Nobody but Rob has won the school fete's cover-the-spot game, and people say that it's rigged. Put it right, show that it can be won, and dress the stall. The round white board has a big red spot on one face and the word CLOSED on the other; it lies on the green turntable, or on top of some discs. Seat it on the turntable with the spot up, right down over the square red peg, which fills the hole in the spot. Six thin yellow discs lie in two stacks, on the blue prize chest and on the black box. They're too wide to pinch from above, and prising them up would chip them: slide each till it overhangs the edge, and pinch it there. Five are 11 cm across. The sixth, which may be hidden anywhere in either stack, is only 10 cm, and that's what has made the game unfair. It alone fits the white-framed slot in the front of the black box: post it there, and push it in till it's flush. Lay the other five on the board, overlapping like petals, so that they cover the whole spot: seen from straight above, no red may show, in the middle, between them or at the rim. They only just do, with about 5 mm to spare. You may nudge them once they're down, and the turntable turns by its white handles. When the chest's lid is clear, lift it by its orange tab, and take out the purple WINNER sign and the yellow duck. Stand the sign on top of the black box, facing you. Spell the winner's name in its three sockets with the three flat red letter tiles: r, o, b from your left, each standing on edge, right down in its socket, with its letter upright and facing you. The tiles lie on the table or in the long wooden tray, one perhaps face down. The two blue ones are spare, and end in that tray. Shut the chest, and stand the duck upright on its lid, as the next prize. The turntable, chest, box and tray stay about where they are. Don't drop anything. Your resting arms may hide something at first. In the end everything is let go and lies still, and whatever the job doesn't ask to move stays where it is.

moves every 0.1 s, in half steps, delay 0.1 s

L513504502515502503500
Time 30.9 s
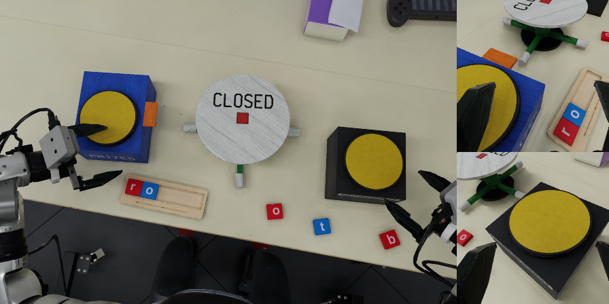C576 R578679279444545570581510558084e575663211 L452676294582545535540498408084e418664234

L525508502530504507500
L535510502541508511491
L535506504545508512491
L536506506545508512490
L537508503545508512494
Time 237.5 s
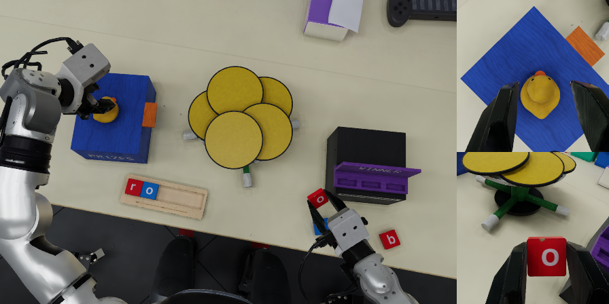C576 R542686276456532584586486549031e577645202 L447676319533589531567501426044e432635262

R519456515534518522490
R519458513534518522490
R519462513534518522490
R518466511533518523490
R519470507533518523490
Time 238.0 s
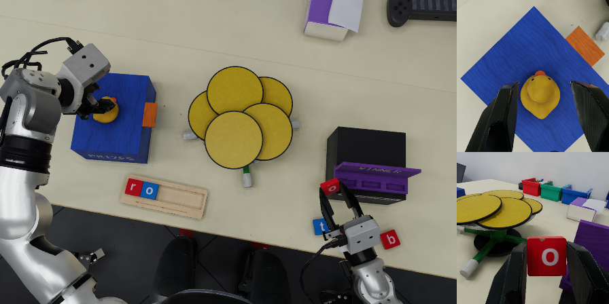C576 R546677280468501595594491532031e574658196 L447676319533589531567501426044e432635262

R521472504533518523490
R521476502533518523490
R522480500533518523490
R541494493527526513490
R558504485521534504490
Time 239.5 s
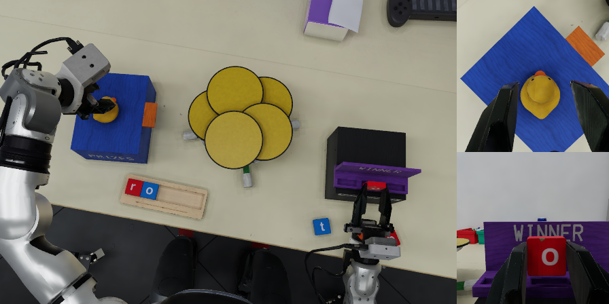C576 R567679280509462592599499490031e560680197 L447676319533589531567501426044e432635262

R508510509
R505506505
hold
hold
hold
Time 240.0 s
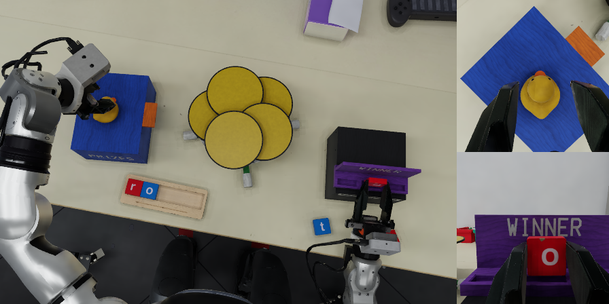C576 R568680281510462592599498489031e559681200 L447676319533589531567501426044e432635262

hold
R498500500
R498502500503498504490
hold
hold
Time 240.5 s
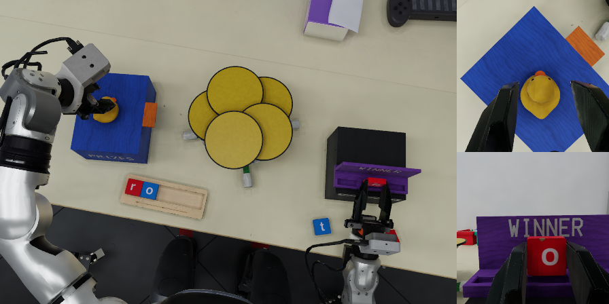C576 R568680281510461592599500489031e559681200 L447676319533589531567501426044e432635262

R500506498
R500510500
R500512500
R500512500
R500510500
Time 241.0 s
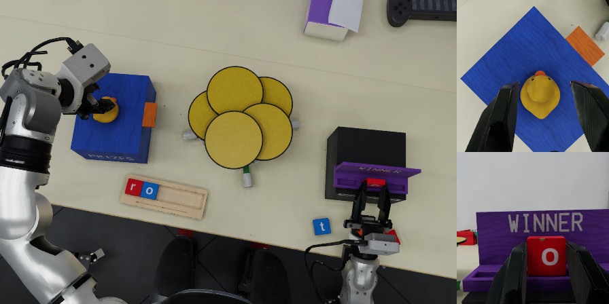C576 R568682281510461591599501489031e558682201 L447676319533589531567501426044e432635262

R500504500
hold
hold
hold
R500502500500500500514
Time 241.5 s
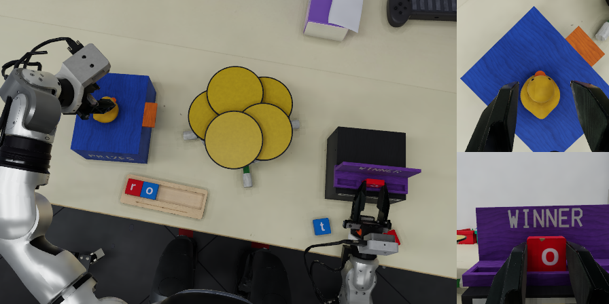C576 R568682281510461592599501489031e558683201 L447676319533589531567501426044e432635262

R500502500500500500509
R500500500500500500505
hold
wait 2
R498496476
R495492450
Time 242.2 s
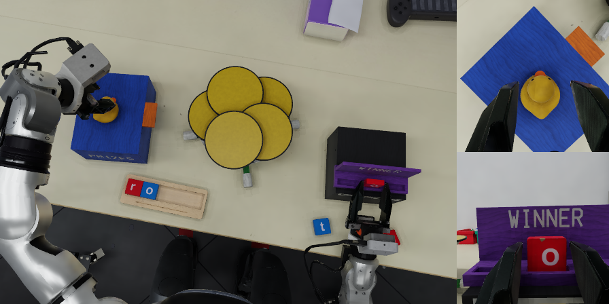C576 R568683281510461592599501489040e558682200 L447676319533589531567501426044e432635262

R494488446490502500500
R492482457483504497500
R490486479471506495500
R493492493465508496500
R494496501461510497500
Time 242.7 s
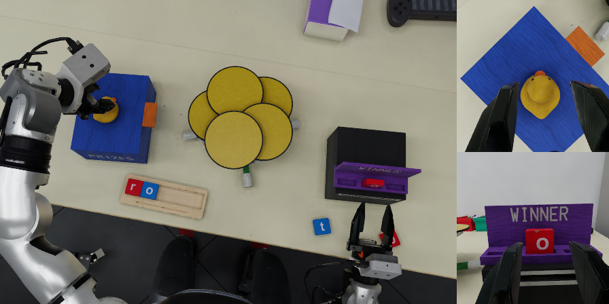C576 R568682272514472595599501486040e560675189 L447676319533589531567501426044e432635262

R494498501459510497500
R498502500459512497500
R504504499457512500500
R508508497457512500500
R509510494457512498500e524448508
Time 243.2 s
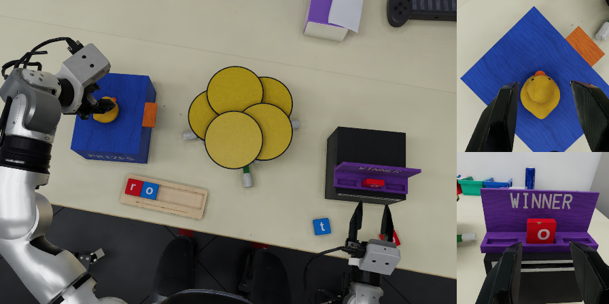C576 R567682271520506598598492480040e568661186 L447676319533589531567501426044e432635262

R513512492459506499500e520444511
R515514491459498499500
R517516491462490501500
R519514493464486502500
R523514492466484502500
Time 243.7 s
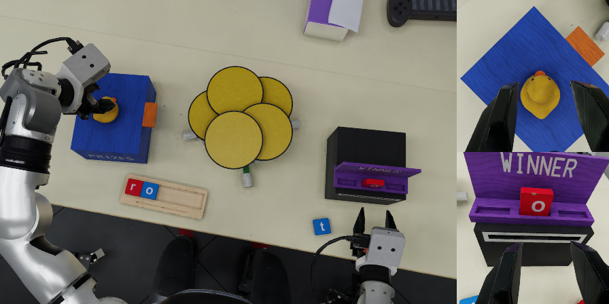C576 R569687268519538591598486485040e573647189 L447676319533589531567501426044e432635262

R529514493465484500500
R531514492465482500504
R533516490465482500500
R535518490464482500500
R536520487464484500500
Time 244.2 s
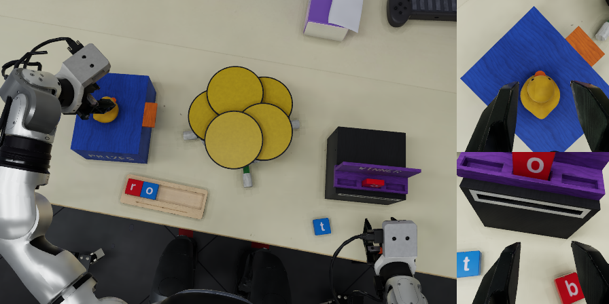C576 R572693265505563577599487504043e574637191 L447676319533589531567501426044e432635262

R538522485464484500500
R540522483464484500500
R540520485465486498500
R538516487469490497500
R535512490477492498500
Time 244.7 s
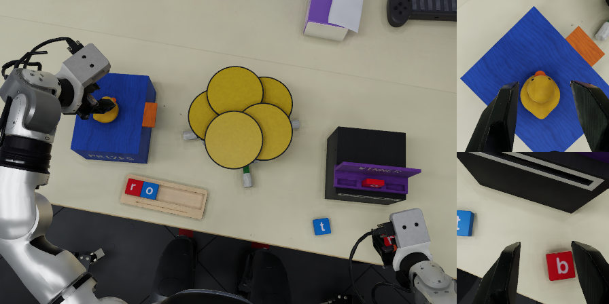C576 R577699261492583556597495522043e575634198 L447676319533589531567501426044e432635262

R529504493487496496500
R526504495489498496500
R523506494487496496500
R526508495485494497500
R529508491485496497500
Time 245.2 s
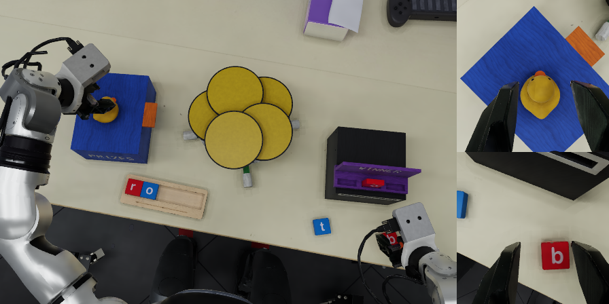C576 R579701259488589544596499529043e576632204 L447676319533589531567501426044e432635262

R527508493487496496500
R524504496491500496500
R520500498
R516496501
R514496501
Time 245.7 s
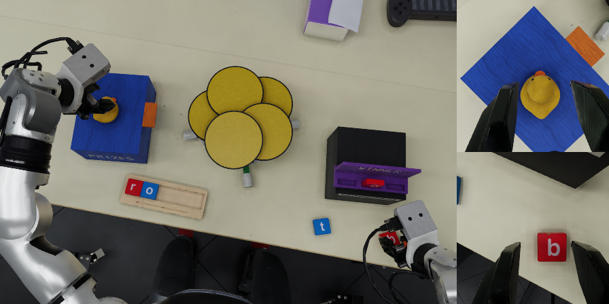C576 R581703258486592536595502532043e576632208 L447676319533589531567501426044e432635262

R515496503
R515496503
R513496504
R507496503
R504498501
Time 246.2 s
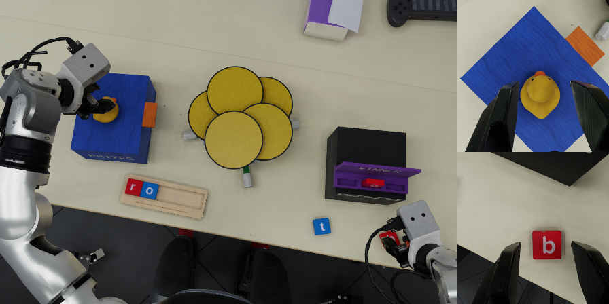C576 R582703258488593536595500531043e576632208 L447676319533589531567501426044e432635262

hold
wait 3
R500516500
R500528500
R502534498
R500522500
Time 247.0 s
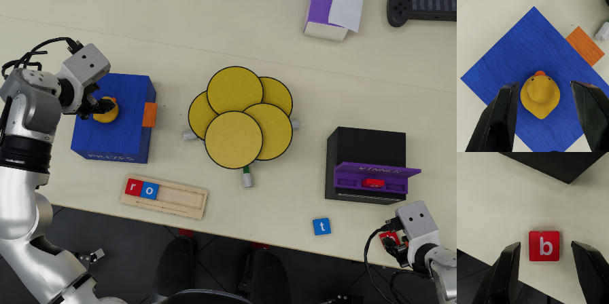C576 R583705258489593536595499532043e576631210 L447676319533589531567501426044e432635262

R500518500
R500518500
R500520500
R502518500
R502518498
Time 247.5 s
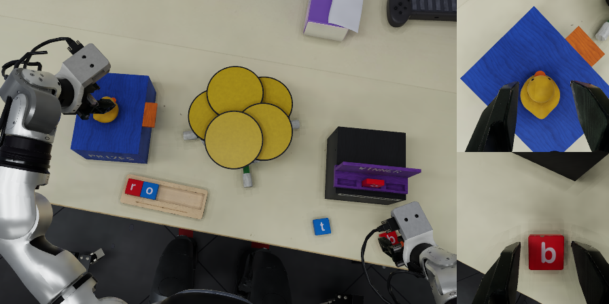C576 R583710258488593536595499533043e576632214 L447676319533589531567501426044e432635262

R502518498
R502512498
R502506498
R502502498
R501504496
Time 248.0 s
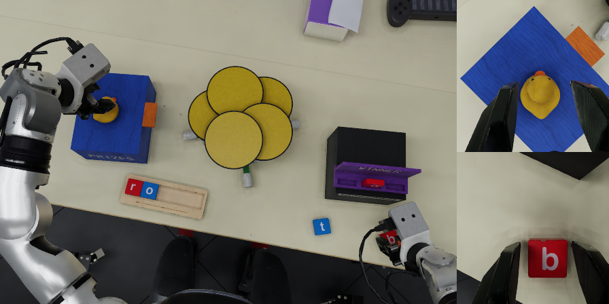C576 R582712258488592537594499533043e575632216 L447676319533589531567501426044e432635262

R501504496
R501504496500504500480
R502502498500502500480
R500500498500500502489
R499500496498500502493
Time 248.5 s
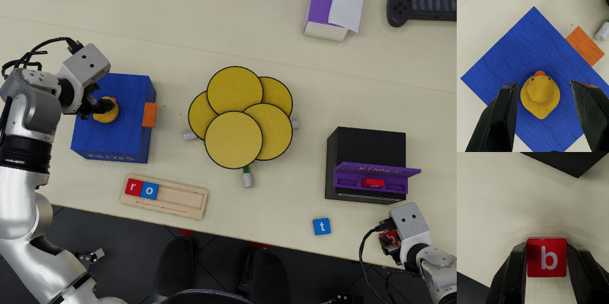C576 R583712258489592537595499532031e575632216 L447676319533589531567501426044e432635262

R502500498500500500493
R502500498500502500493
hold
hold
hold
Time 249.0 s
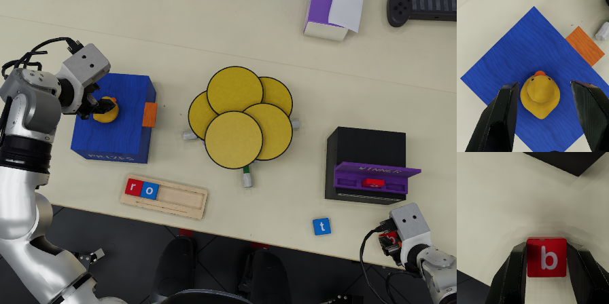C576 R583712258488592537595500531031e575633214 L447676319533589531567501426044e432635262

hold
R498468500504500499490
R494436499508500501490
R487418498520500500490
R473420499531500501490
R475430510538500499490
R480436526544500498490
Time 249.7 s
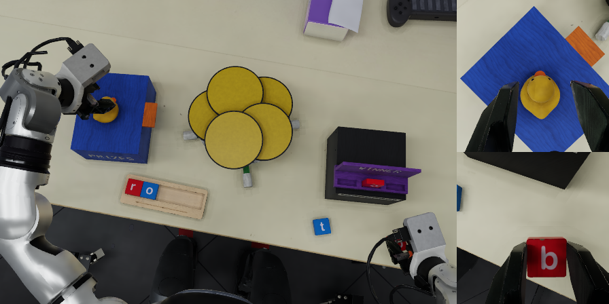C576 R581699256488585551597499524031e575634198 L447676319533589531567501426044e432635262

R488452533546500498490
R491462530549502499490
R492472526547504500490
R492476524547504500490
R492476524547504500490
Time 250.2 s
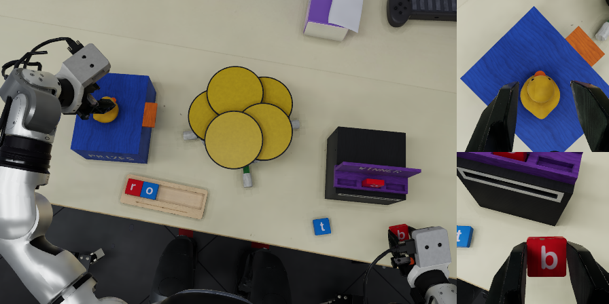C576 R580691261491563577599494516031e572641186 L447676319533589531567501426044e432635262

R492476522547504500490
R493478519545504500490
R493478519545504500490
R493478519545504500490
R493478519545506500490
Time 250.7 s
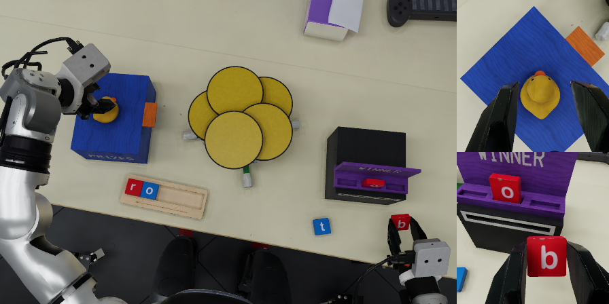C576 R580687266496532595600493507031e568653182 L447676319533589531567501426044e432635262

R493478519545506500490
R493478518543506500490
R495478517542506498490
R493476516544504498490e465570522
R493478516544506498490e463570529
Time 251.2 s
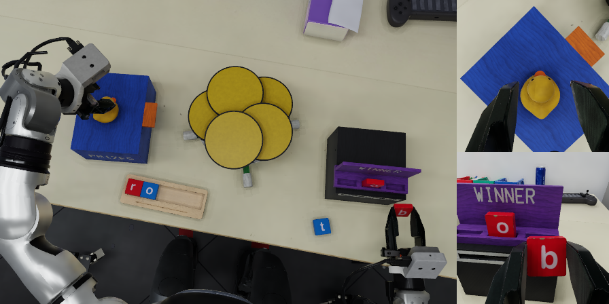C576 R580683270504498600600497496031e562668184 L447676319533589531567501426044e432635262

R494478513544506496490
R494480513542506495490
R494480511544506496490
R495488515530504495490
R495492517515500493490
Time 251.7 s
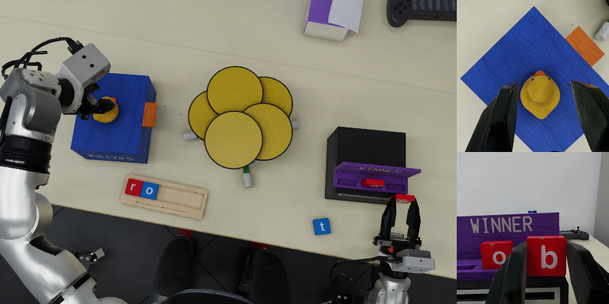C576 R580680274512466593599503489031e554682193 L447676319533589531567501426044e432635262

R495496517505498493490
R495494517503498495490
R495494515503498495490
R493492518503496495490
R493494518503496495490
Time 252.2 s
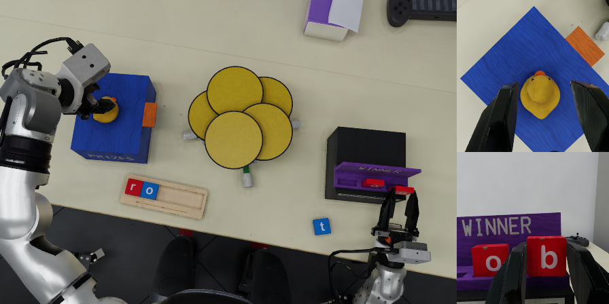C576 R580681278512462592599503488031e554685199 L447676319533589531567501426044e432635262

R492492514503498493490
R493492507503498493490
R492490501503498493490
R494490501
R492490501
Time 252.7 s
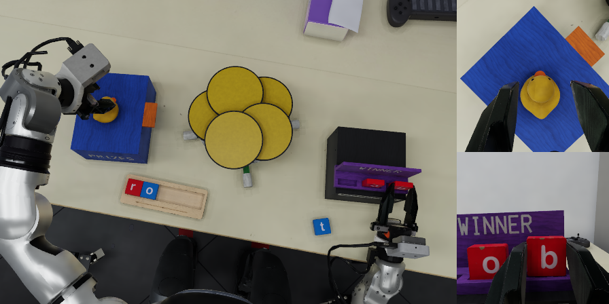C576 R580681280512462592599503488031e554686201 L447676319533589531567501426044e432635262

R494490501
R494490501
R496490501
R498494500
hold
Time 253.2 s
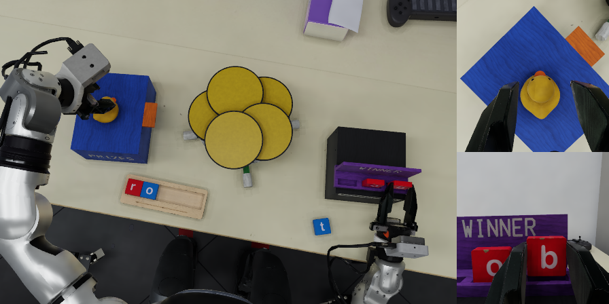C576 R579680280511461591599501489031e554686201 L447676319533589531567501426044e432635262

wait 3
R500502500
R500504500
hold
hold
R498506500
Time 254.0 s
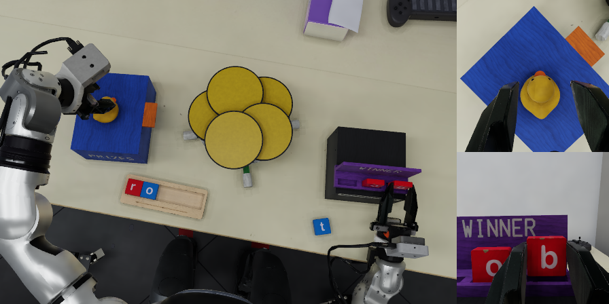C576 R580680280510461591599500489031e554686202 L447676319533589531567501426044e432635262

R498510500
R500512500
R500514500
R500510500
R500506500
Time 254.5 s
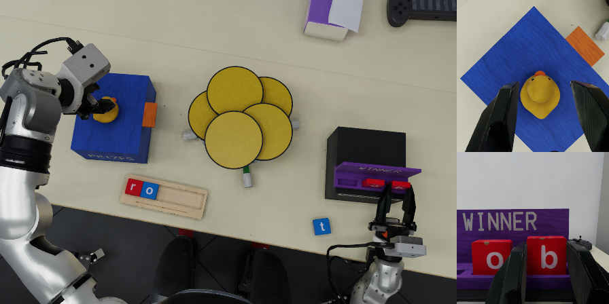C576 R579682280510461591599500489031e553686203 L447676319533589531567501426044e432635262

hold
hold
hold
hold
hold
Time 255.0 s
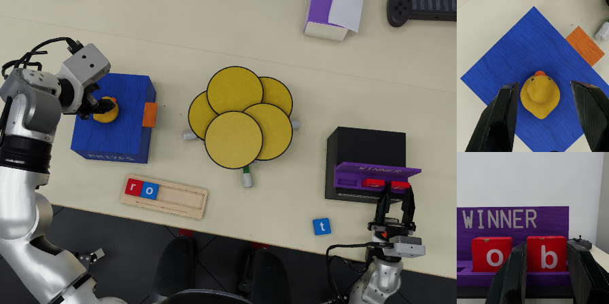C576 R579682280510461591599500489031e553686203 L447676319533589531567501426044e432635262

R500502500500500502514 L488476488
R500502500500500502509 L475450474
R500500500500500502505 L468440469
R500494480 L462462456502498500500
R497492462 L454480445502494498500
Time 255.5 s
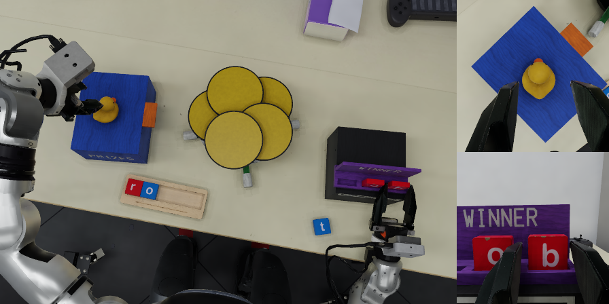C576 R579683280510461591599501489040e553686202 L443668316533589532568501427044e429632257

R497488452 L454486437503496495500
R497486458499496492500 L465486439505498495500
R498488464497492484500 L463488440505498495500
R496492466495490481500 L463488440507500495500
R500496476496494487500 L481492463505502495500
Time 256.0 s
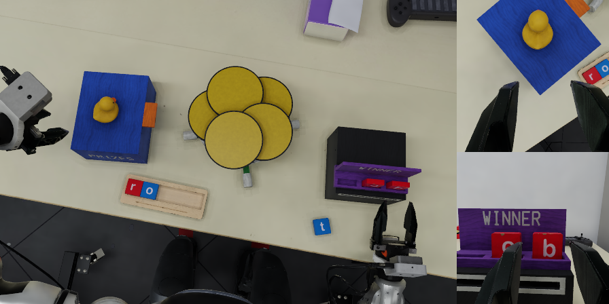C576 R577682272505463593600496493040e553684195 L430665302532587537573502431044e420630243

R499498482495494485500 L479492463505502495500
R499500486494490479500 L470492455503500495500
R499504484489488473500 L453492439503496495500
R504506487493494481500 L473498460
R497506484490490477500 L493502483
